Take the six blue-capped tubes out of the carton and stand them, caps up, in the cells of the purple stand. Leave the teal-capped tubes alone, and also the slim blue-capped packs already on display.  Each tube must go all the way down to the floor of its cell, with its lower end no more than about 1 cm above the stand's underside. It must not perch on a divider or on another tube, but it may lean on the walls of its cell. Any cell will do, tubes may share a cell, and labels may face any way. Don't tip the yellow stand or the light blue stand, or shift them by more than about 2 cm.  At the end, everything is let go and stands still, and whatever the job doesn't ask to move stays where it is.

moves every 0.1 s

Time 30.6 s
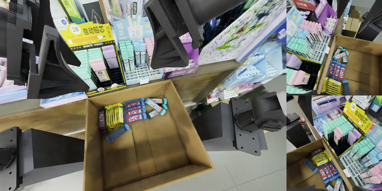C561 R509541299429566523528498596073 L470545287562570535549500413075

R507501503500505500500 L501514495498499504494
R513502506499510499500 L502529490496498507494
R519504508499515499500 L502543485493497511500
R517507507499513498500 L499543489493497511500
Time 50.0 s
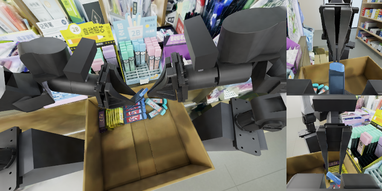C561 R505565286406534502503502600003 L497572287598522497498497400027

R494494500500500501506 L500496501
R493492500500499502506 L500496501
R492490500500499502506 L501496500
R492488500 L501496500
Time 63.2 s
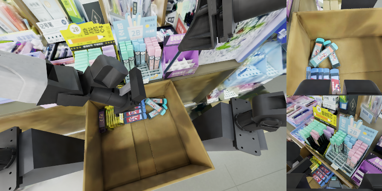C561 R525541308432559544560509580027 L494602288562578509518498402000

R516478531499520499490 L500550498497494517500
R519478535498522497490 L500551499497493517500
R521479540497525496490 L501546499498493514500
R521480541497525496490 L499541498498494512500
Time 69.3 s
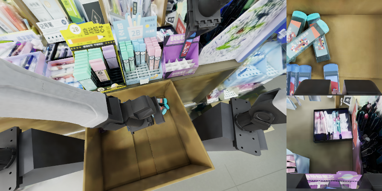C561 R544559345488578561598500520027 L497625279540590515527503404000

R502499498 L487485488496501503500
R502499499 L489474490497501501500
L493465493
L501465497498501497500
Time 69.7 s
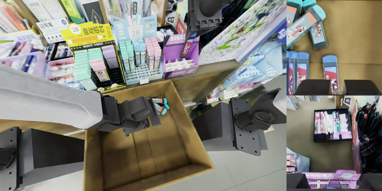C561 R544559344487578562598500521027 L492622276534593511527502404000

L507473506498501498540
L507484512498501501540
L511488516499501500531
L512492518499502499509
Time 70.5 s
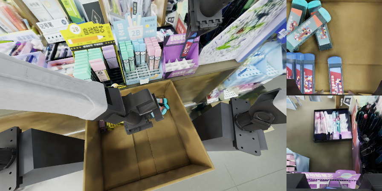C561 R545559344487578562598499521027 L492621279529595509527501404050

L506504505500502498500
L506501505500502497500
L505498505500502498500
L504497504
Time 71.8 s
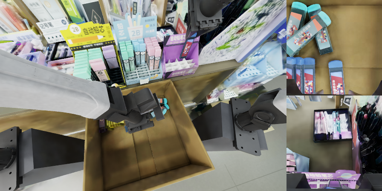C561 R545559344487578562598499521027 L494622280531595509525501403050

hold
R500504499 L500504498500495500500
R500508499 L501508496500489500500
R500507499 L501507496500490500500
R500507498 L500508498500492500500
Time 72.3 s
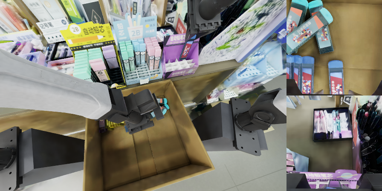C561 R545560344487578562598500521027 L494623280531595509530499405050

R500506499 L500508499501495499500
R500508498 L500509499501496500500
R500508498 L497510498501496501500
R500507499 L496512498501497501500
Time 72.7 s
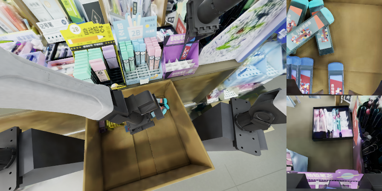C561 R545563344487578562598500521027 L495626280532594509532499405050

R500507499 L497511499501497501500
R500505499 L496509498501497501500
R500502499 L495507498501497501500
L496504499501497501500
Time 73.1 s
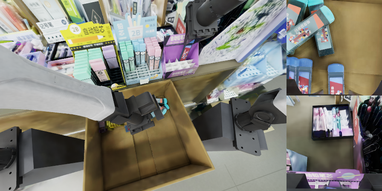C561 R545564344487578561598500521027 L495627280532594509532498405050

L496504498
L496504498
L496504498
L496504498
L496504498
L496504498
L496504498
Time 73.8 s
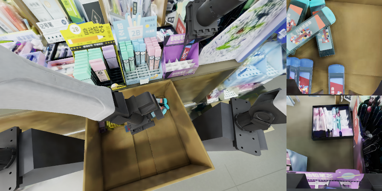C561 R545564344487578562598500521027 L495627280532594510534499406050

L495504498
L495504498
L495504498
L495504498
L495504498
L495504498
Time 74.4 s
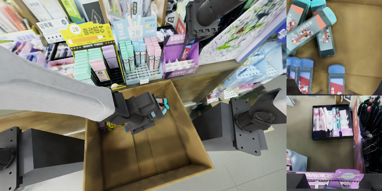C561 R545564344487578562598500521027 L495627280532594511535499406050

L495504498
L495504498
L495504498
L495503498
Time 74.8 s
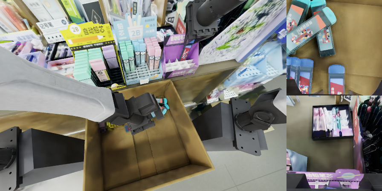C561 R545564344487578562598500521027 L495627280532594512534500406050

R500505499 L495504498499500501468
R500511499 L495504498499500501468
R501516499 L494501498499500502481
R501518498 L494501497499501502491
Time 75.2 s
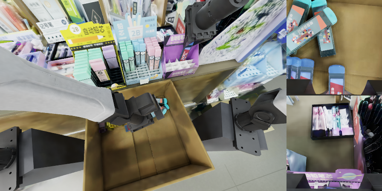C561 R545567344487577562598500520027 L495627280532594512535500406027

R501515499 L495501497499501501491
R501513499 L495501497499501501491
R500509499 L495501497
R500507499 L495501497
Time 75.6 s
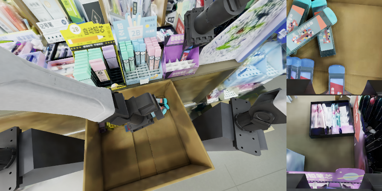C561 R545570344487577562598500520027 L495627280532594512535500406027

R500505500499500499514 L495501497
R500505500499500499509 L495501497
R500505500499500500505 L495501497
R500505500499500499495 L495501497
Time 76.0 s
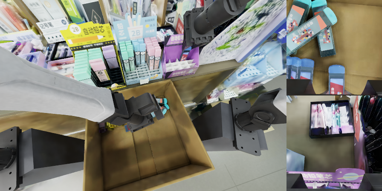C561 R545570344487577562598500520033 L495627280532594512535500406027

R499505500 L495501497
R499505500 L495501497
R499504500 L495501497
R500505500 L495501497
R498495499 L495488497
R497485499 L495476497
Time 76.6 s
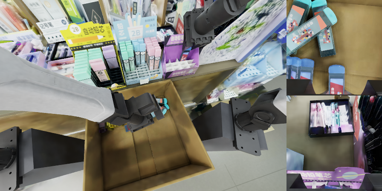C561 R546570343488578562598499520034 L495627280532594512535500406027

R494475498500498501500 L497460499500503495490
R487464502504497504500 L504446502502504486490
R484467491506490507507 L514433507504507478490
R482472481507484508507 L522426510504509473490
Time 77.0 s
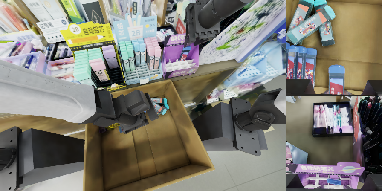C561 R545563340485577562597500524039 L491618279538592512532499405027

R485481480506485507500 L519439511503508477490
R486491473504481505505 L514444509503508478490
R485498466503478504505 L510446507503510477490
R483496461504474505508 L509441507504511474490
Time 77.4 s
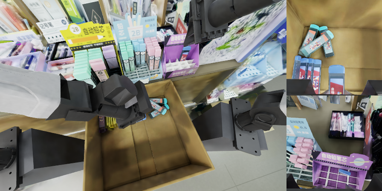C561 R541557332468570564591506540046 L493605281557581512527496404027

R481492460505473506505 L512437509505512472490
R481493461505473506508 L512438508505512471490
R480496461505473506505 L510442506505513472490
R480499461505473505505 L507446504505513473490
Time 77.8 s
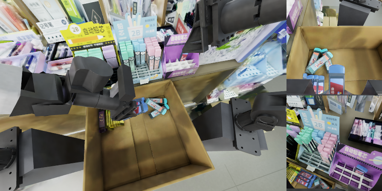C561 R536553320446561558578510562054 L495592285578562510518494402027

R479501462505473505500 L506447504505513474490
R478502463506472505500 L506447503505513473490
R478504463506473505500 L506446503506513473490
R478506464506472504500 L504451500505512476490
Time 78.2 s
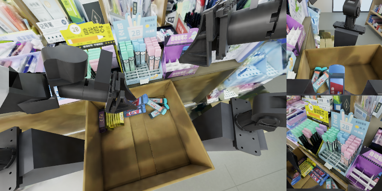C561 R530551309427550546558510581055 L497581288592538506508496400027

R478507464506473504500 L503455499505511480490
R478507465507473504500 L502462498503510484490
R478508464507472504500 L502465498503508487490
R477509465507472504500 L501470498502506489490
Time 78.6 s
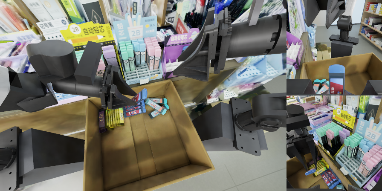C561 R522551300413540529535507593055 L497575288597525500501498400027

R477511466507472504500 L501474498502505492490
R474515469506476503500 L500478499502503494490
R472520472505480500500 L501479500502502494490
R471525478503485498500 L501479501502502495490
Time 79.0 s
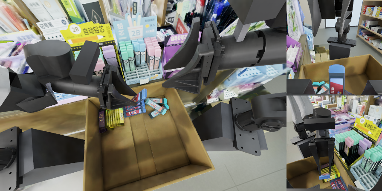C561 R514552292406532514515503599055 L497574287597523498499498400027

R473526485502490497500 L501479501502502495490
R477525490501493496500 L501479502502502495490
R487520493501495496500 L501479502502501495490
R489517494501496497500 L501479502502501495490
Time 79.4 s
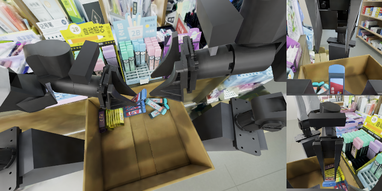C561 R506557289405532507508502600055 L497574287597523498498497400027

R488514495501496498500 L501480502502501495490
R488517495501496497500 L501480502503501495490
R490517495501497497500 L501480502503501496490
R493513495501497497500 L501480502502501496490
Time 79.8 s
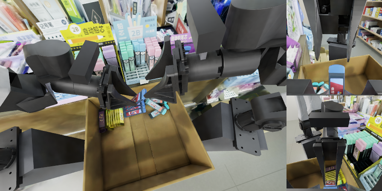C561 R503558288405531505506501600055 L497574287597523498498497400027

R494513496501497497500 L501480502503501495490
R493513496501497497500 L502479503503501495490
R491512496501497498500 L501479502503501495490
R492511496501497498500 L501479502503501495490
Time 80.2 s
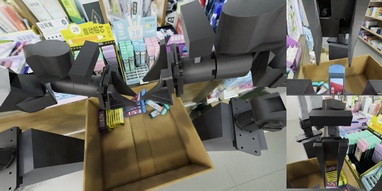C561 R501560288405532505505501600055 L497574287597523498498497400027

R494510497501497498500 L501480503503501495490
R496509497501498498500 L501479502503501495490
R496507497501498498500 L501479502503501495490
R497507497501498498500 L501480502503501496490
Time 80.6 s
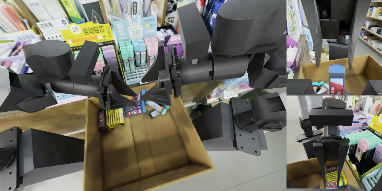C561 R500561288405532504505501600055 L497574287597523498498497400027

R497507497501498498500 L501479502503501495490
R497507497501498498500 L501479503503501495490
R497507497501498498500 L501479502503501495490
R497507497501498498500 L501479502503501495490
R497507497 L501479503503501495490
R497506497 L501479502503501495490
R498505498 L501479502503501495490
R499503499 L502479503503501495490
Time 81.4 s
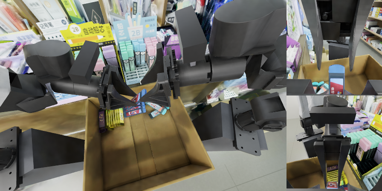C561 R500562287405532504504501600055 L497574287597523498498497400027

R499503499 L502479502503501495490
R499504499 L501479503503501495490
R499504499 L502479503503501495490
R498503499 L502479503503501495490
R499503499 L502479503503501495490
R499503499 L501479503503501495490
R498503499 L502479503503501495490
R498503499 L502480502503501495490
R499503499 L502480502503501496490
R499503499 L502480502503501496490
R498508498500499500500 L501483501502501496490
R497511497 L501486501502501497490
R499516497499499500500 L501489501501501498490
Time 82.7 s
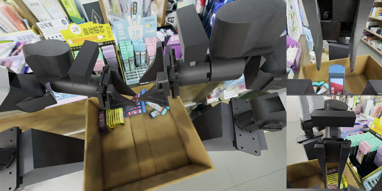C561 R499561288404529504504500600055 L497574287597523498498497400027

R501521496 L500491501
R501520496498499498500 L500493500501500499490
R501518496 L500495500
R501514496 L500495500
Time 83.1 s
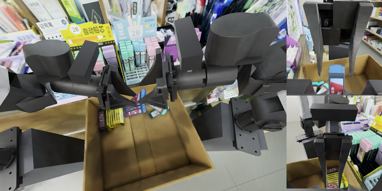C561 R499564287404529503504500600055 L497574287597523498498497400027

R501511496 L500494501
R501508497 L500493501
R502506498 L501493502
R502506498 L501493502
R501506498 L500493502
R501506498 L501493502
R502506499 L501493501
R502506499 L501493501
R502506499 L500493502
R501506499 L500493502
R501506498 L501493501
R501505499 L501493501
R501506499 L500493502
R501505499 L500493502
R501505499 L501493502
R501505499 L501493501
R502506499 L501493501
R503506499499500497500 L500493502
R503506499499500497463 L500493502
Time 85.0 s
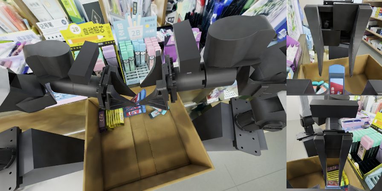C561 R500566287405531503504501600048 L497574287597523497498497400027

R502504500500500498463 L500493502
R500500500500500500477 L501493501
R500500501500500500491 L501493501
R500500501500500500491 L501493501
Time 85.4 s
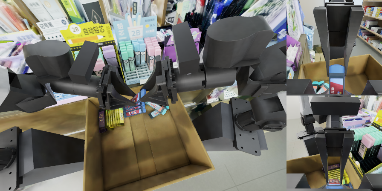C561 R500567286405532502503501600028 L497574287597523498499497400027

R500501501500500500491 L501493501
L501493501500500499517
L501493501500500499517
L501493501501500499513
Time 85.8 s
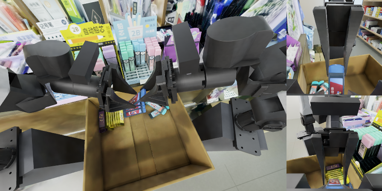C561 R500567287405532502503501600028 L497574287597523498499496400047

L501492501
L501493501
L501492501
L501492502
R510490500499503499490 L490496503500499503500
R520478500498507499490 L479500503500498507500
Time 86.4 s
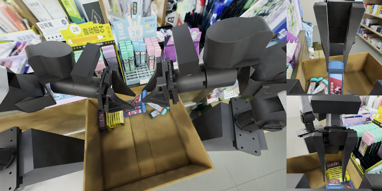C561 R503568286407536503504502600028 L494577286596528497499493400044

R518472502498507502490 L481495504502498505500
R513460511498512504490 L489498507505497508490
R515462518496517499490 L495508508504496513490
R515455527495522498490 L502516513505494517487
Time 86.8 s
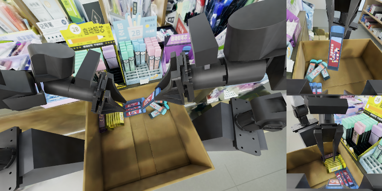C561 R511565288411545511515505599028 L487584285589545498505487401029

R511442533497525502490 L512512519507494516491
R511440537497527503490 L516516520507493518486
R514445539497528501490 L513524519506492520493
R516450540496528500490 L512529520506492521489
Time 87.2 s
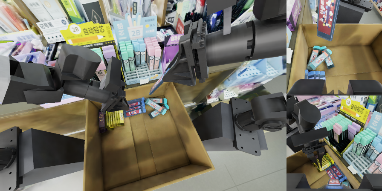C561 R516554295419551527535507593028 L489591287578562502512488401008

R515451540496528500490 L512531521506493521500
R513458538497526500490 L513532521506493519494
R512463536497524499490 L513533520506494517500
R510469529498520500490 L512526518505495513500
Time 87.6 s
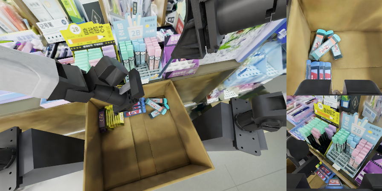C561 R522545306432559543558508581028 L490605290560580506520493402000

R511470531498521500490 L511527516504495512500
R513470534497523498490 L513529516504495512500
R514470539497525497490 L513526514503496510500
R513471541498526498490 L511521511503496508500
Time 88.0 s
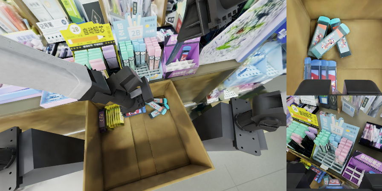C561 R526541315448567553574506567028 L491617293547588508524496403000

R514474542498526498490 L510511509503497504500
R514476542498526497490 L511504509503498502500
R514478542498526497490 L511499507
R513479541498525497490 L510498505
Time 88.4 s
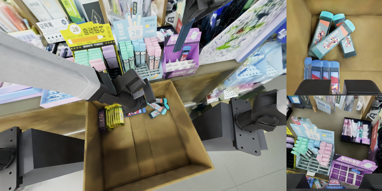C561 R531537328472575560590500543028 L492621294542590510526498403000

R509481530500518499490 L509498504
R507486527501517500490 L508498503
R508490523500516499490 L508498503
R507492523501514499490 L508498503
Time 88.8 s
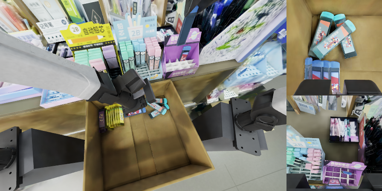C561 R534536335485578561596496528028 L492620294542590510526499404000

R505496518502510501490 L508498503
R503498512503506502490 L508498503
R502499509503504502490 L507498503
R504503507502503501490 L505498502
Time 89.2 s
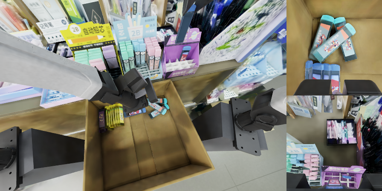C561 R533537339487577562597497523028 L493620295543590511526500404000

R506504504501503500490 L502499501
R506503504
R505502504
R505501504
